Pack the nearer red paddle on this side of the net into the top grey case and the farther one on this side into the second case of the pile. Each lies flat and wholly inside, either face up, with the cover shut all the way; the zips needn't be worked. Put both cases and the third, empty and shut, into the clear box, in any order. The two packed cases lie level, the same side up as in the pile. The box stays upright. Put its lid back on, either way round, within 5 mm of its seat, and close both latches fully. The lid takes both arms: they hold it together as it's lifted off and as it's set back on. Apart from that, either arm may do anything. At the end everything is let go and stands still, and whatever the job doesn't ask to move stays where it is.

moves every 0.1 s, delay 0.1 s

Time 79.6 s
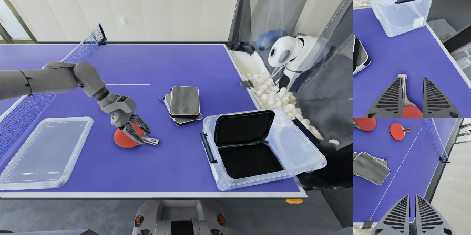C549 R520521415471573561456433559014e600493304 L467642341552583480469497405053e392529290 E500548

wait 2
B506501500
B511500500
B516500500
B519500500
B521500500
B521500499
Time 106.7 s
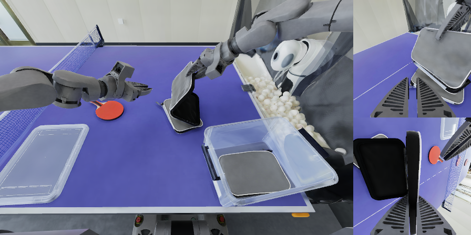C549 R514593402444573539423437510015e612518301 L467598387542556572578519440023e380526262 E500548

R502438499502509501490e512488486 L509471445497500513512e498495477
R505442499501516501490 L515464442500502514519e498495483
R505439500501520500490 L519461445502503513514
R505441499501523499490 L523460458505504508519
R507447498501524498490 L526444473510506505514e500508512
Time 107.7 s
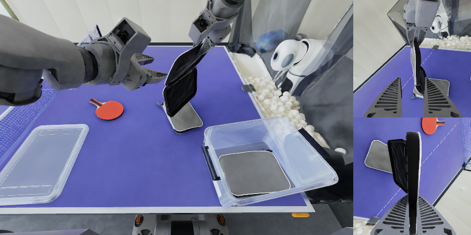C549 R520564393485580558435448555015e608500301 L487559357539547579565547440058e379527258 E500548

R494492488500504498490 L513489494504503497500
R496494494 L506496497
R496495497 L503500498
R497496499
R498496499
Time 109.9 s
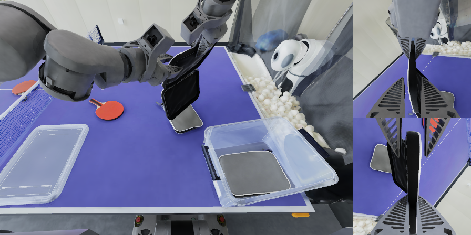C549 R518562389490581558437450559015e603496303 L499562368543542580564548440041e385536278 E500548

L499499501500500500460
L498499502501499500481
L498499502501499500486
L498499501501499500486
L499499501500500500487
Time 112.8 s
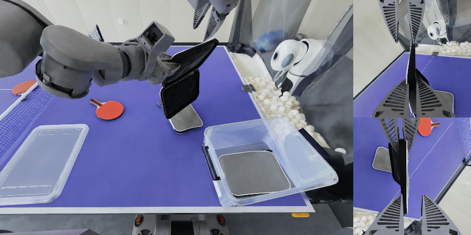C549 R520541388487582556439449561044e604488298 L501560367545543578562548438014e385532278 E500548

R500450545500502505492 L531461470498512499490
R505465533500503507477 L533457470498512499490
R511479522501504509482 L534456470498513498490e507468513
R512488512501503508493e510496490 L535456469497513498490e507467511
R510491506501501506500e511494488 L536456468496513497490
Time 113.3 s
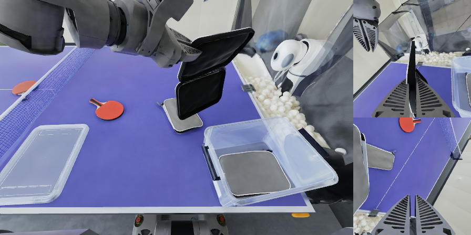C549 R524523405481579558449442563012e598486300 L517542352561546564549542423014e387522284 E500548

R504488502502500503500 L538459467496513497490
R501494500 L538467464495514497490
L540474459494513497490e514475513
Re500492494 L540482455493512497490e515475512
R499498499e500490493 L540486453494510496490
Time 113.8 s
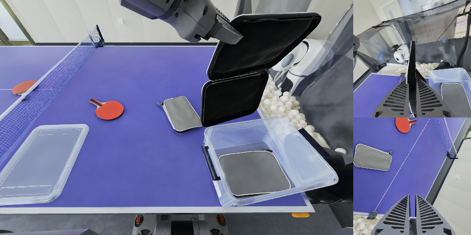C549 R526522406479578558451440563013e601484298 L536527334576548544532532411014e394510292 E500548

R497493499 L539494451494509497490
L537501449494508497490
L535505448494507497490
L529507455495505498490
Re499491494 L524506462496504499490
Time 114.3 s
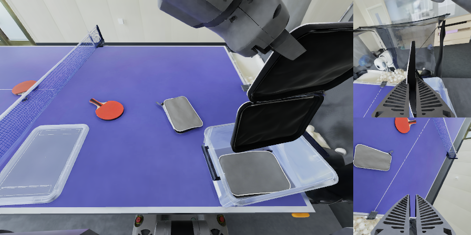C549 R525520406478578559451439563013e600482297 L553526311583547529521521404014e403504299 E500548

Re499490493 L516504473497503499490
R499494500 L511503482
L505503491e502491498
L502502495e499492496
hold
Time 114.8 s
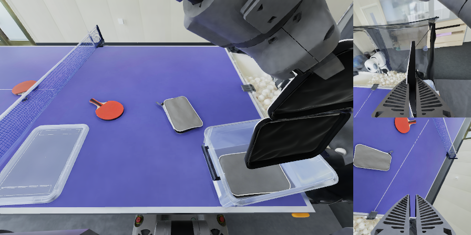C549 R525520406478578559451439562013e600480295 L560527302585547524518517403014e408501303 E500548

hold
L500502500
hold
hold
hold
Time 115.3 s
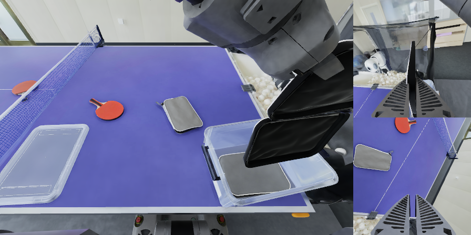C549 R525520406478578559451439563013e600480295 L560528302585547524518517403014e408501302 E500548

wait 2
L500507499
L501513498499500500490
L501530496497500500490
L501543495496500500490
L500558491495500500490
L501565490494500499490e499550507
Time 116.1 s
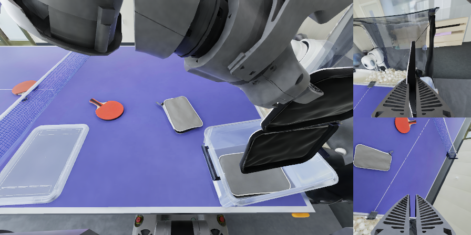C549 R525521406478578559451439563013e600480295 L560541301585548523518515403014e408509305 E500548

L501563489493500499490e498552503
L500557490494500500490
L499543494495500500490
L498534498496501500490
L495525514
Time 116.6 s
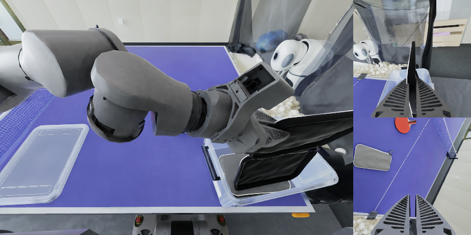C549 R525521406478578559451439563013e600480295 L561566298586547520518508402014e407530305 E500548

L492522527497500501490
L491521538497499501490
L490525539497499501490e486517484
L490529536497499501490e489520485
L491534532497499501490
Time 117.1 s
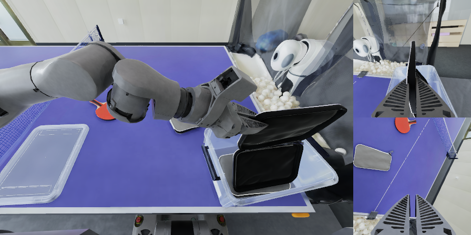C549 R525521406478578559451439563013e600480295 L558575313586547518517506402014e400538299 E500548

L492537527497499501490
L493538524497499500490
L495539520497499500490
L495541517496499500490
L497539511497499500490
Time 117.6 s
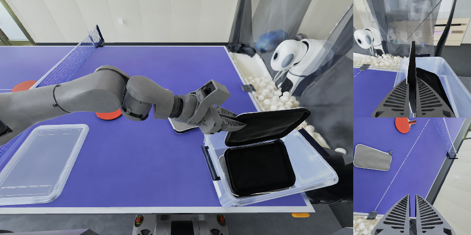C549 R525521406478578559451439563013e600480295 L555593326586548517518503402014e398546294 E500548

L497536508
L499530503498500500490
L499527502e503518494
L500521501e502516494
L500517498497500500490
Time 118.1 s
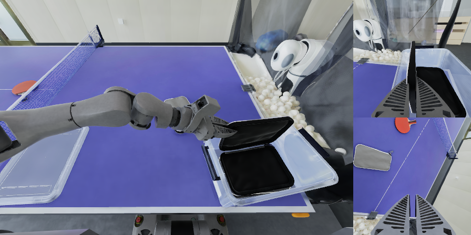C549 R525521406478578559451439563013e600480295 L554608329586548517518501402014e399552292 E500548

L501509498
L500505499
L499504499
L499504499
L499504499
L499504499
L499503499
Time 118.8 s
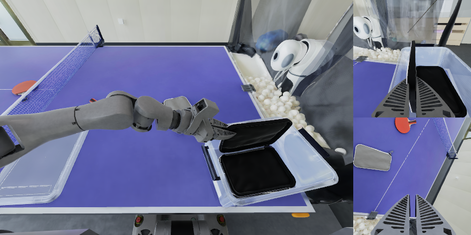C549 R525521406478578559451439563013e600480295 L554610329586548516518500402014e399555291 E500548

L500502499
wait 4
L499501499500500500514
hold
hold
L500497501501499500492
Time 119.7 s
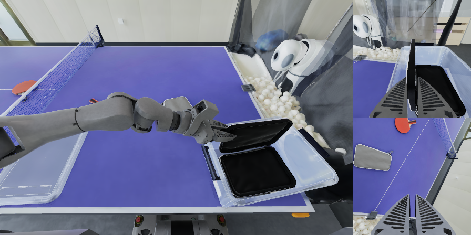C549 R525521406478578559451439563013e600480295 L554612329586549515518499402025e399555291 E500548

L500498501501499500491
L501497500500500499495
L501498500
L501498501
L500498501
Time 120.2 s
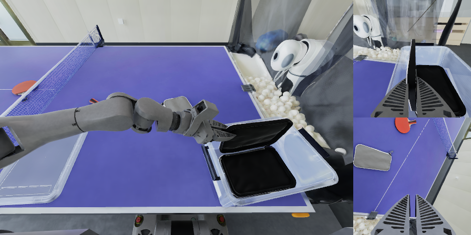C549 R525521406478578559451439563013e600480295 L554612329586549515518499402018e399555291 E500548

L500498501501500500515
L501499500500500500515
L501499500500500500509
hold
hold
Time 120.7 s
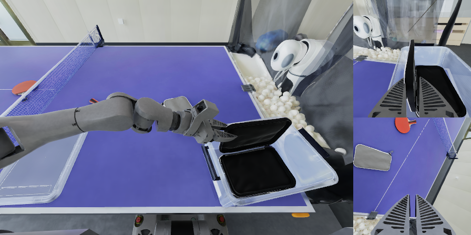C549 R525521406478578559451439563013e600480295 L554611329586548516518499402031e398554290 E500548

hold
L485492497
L471484495
L462478493500500500506
L459476493500500500506
L456469500499497501517
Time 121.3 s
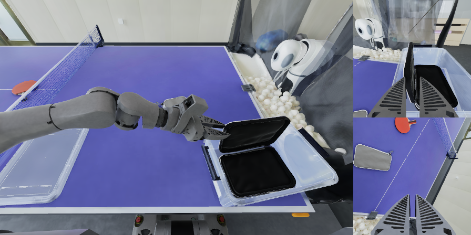C549 R525521406478578559451439563013e600480295 L544604327586548515518499402034e391546284 E500548

L454462508497495502515
L457462527492489505509
L460466544489484507500
L460468552489482508500e500482501
L459468552490482508500e503489508
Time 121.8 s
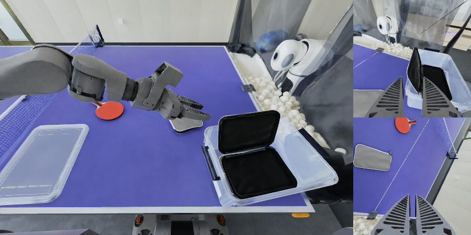C549 R525521406478578559451439563013e600480295 L523586338580556523536487408049e383527274 E500548

L459475546489483507500
L458473547490483507500
L455471549491483507500
L453472548492484508500
L451474547493484507500
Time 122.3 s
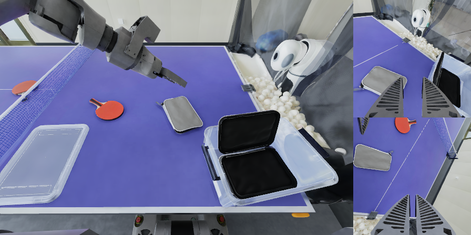C549 R525521406478578559451439563013e600480295 L501574361563571532564475428049e386520281 E500548

L450474547494484507500
L447478545495483507500
L446479544496484507500
L444483542497484507500
L444486540497484507500e513469506
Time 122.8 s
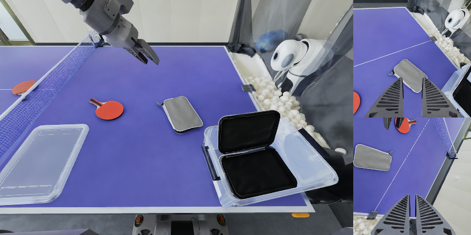C549 R525521406478578559451439563013e600480295 L473567383543582539585478453049e391507288 E500548

L443492537498483507505e512471504
L442489538500483506505
L441496536500483505500
L440506532500483506500
L438515529501482506500e504493501
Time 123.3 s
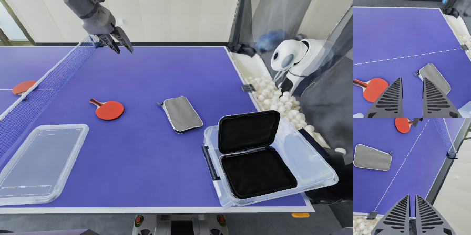C549 R525521406478578559451439563013e600480295 L443566400521587545597486481053e396498291 E500548

L439519528502481505500e502495500
L440517527504480504500
L441525523504480503500
L441538517503479503500
L443545513503479503500
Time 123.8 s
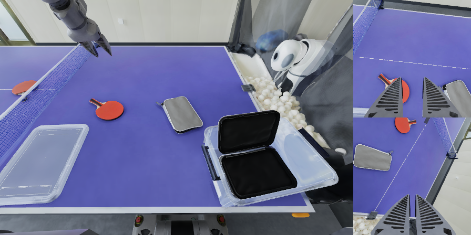C549 R525521406478578559451439563013e600480295 L413577413498586552599494514053e396500291 E500548

L448551510504478502500
L451555507505477501500
L456560502505477501500
L459563499505476500500e501526507
L465567496505476499500e505528511
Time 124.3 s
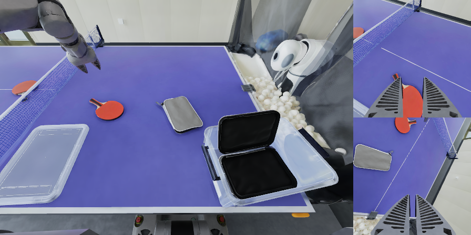C549 R525521406478578559451439563013e600480295 L388601417475581553586494551053e393512291 E500548

L471563497506476498500
L479567492505477498500
L481569489504477498500
L488560489504481498500
L492550490503485498500
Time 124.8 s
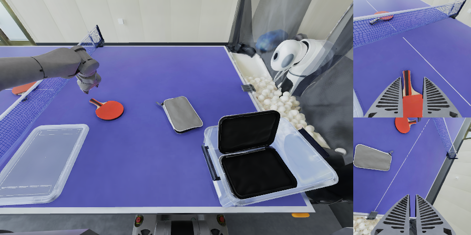C549 R525521406478578559451439563013e600480295 L375631415456576547559484580053e399527299 E500548

L496533493502490498500
L497521496501494499500
L499510498
L500504499
L500501499
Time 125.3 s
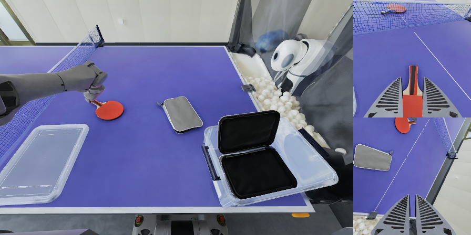C549 R525521406478578559451439563013e600480295 L373642412452576543548481586053e404536303 E500548

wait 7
L500506503
L499511505500502500500
L498522509500505500500
L496532512500507500500
L496531507499504500500
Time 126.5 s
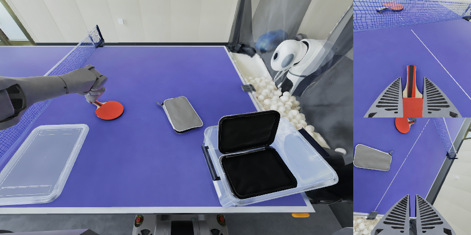C549 R525521406478578559451439563013e600480295 L372648416454575547551480584053e407538305 E500548

L497525503
L499518502499501500495
L500515501499501500495
L500509500
L501504499
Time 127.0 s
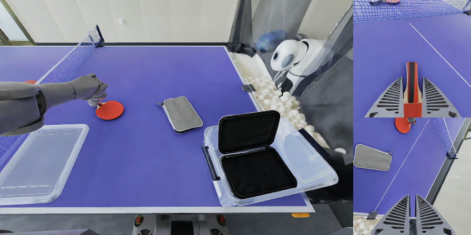C549 R525521406478578559451439563013e600480295 L370657418455576547553480583048e414544308 E500548

L501501499499500500460
L501501499499500500460
L501501499499501500471
L501501499500501500471
L501501499500500500471
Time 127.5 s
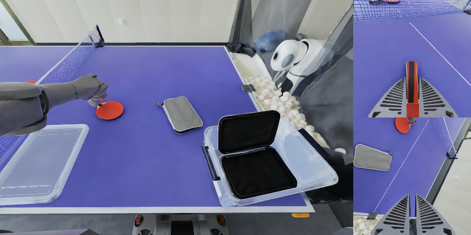C549 R525520406478578559451439563013e600480295 L370658419455576547553480583030e416545308 E500548

hold
hold
hold
hold
L500493499
L500485499
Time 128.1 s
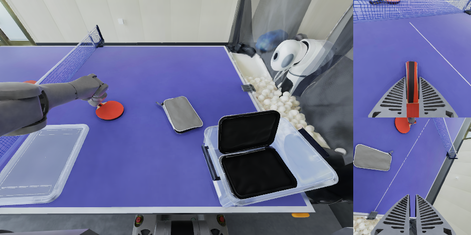C549 R525520406478578559451439563013e600480295 L370658418455576547553480583030e414544308 E500548

L506470499500503500490
L510457500501504500490
L529459494501511500490
L546465489502516499490
L555470482501518498490
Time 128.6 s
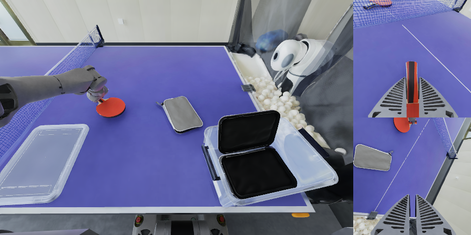C549 R525521406478578559451439563013e600480295 L381646415462577551562481576030e402535301 E500548

L555469481501519499490
L557470479501519499490
L557470477502518499490
L556470476502518499490
L556471475501518498490
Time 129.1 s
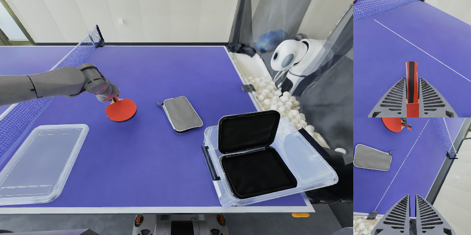C549 R525521406478578559451439563013e600480295 L412633405483578561583478552030e390527288 E500548

L555470474502517499490
L556469474502517499490
L556470472502517499490
L555469472502517499490e492495483
L556469472503517499490
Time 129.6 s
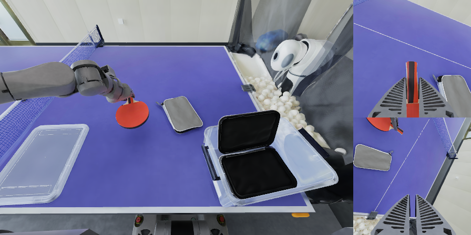C549 R525521406478578559451439563014e600480295 L441620391504577564594475524030e384522279 E500548

L555479465501516499490
L555477466501516499490
L555472469502516499490
L556472468503516499490
L557473467503516499490
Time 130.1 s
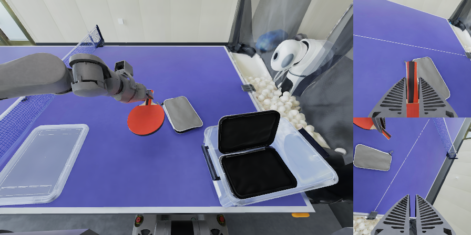C549 R525521406478578559451439563014e600480295 L470609375523575562596473497030e383520276 E500548

L558475466503517500490
L558476466502517500490
L559477466502517500490
L559477466503517499490
L560480464503517499490
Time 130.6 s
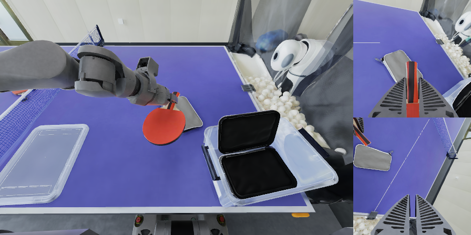C549 R525521406478578559451439563014e600480295 L498598359541573555591473469030e386518282 E500548

L560482464503517500490
L561484464503518500490
L561485463503518500490
L562489464502518500490
L562491465502518500490
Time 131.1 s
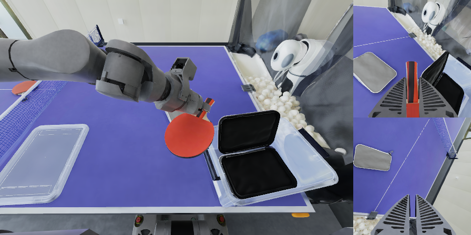C549 R525521406478578559451439563014e600480295 L528592341556571543578474443030e398516297 E500548

L563494465503519500490
L563497465503519500490
L564502467503519501490
L564506468503519501490e557493525
L563511470503520501490
